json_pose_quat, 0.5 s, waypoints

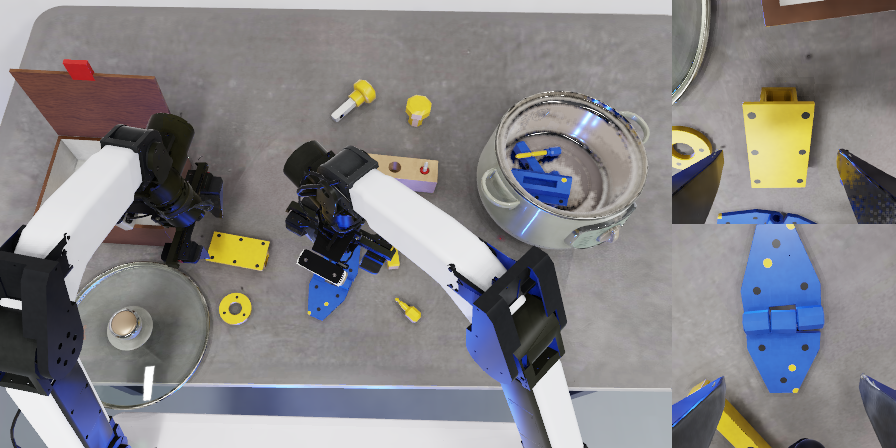R 324 -6 74, 1 2 -100, 47 88 2, 81. L 344 196 74, -4 -26 -97, 99 -17 0, 69. Camera 2 1 882, 41 0 -91, 1 -100 1
{"right": {"position": [0.324, -0.006, 0.074], "rotation": [0.000, -0.241, -0.970, -0.012], "gripper": 0.081}, "left": {"position": [0.344, 0.196, 0.074], "rotation": [0.085, 0.759, 0.638, -0.099], "gripper": 0.069}}

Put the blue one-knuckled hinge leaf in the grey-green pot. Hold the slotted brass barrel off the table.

{"right": {"position": [0.320, -0.006, 0.064], "rotation": [-0.003, -0.239, -0.971, -0.006], "gripper": 0.082}, "left": {"rotation": [0.085, 0.760, 0.637, -0.099], "gripper": 0.070}}
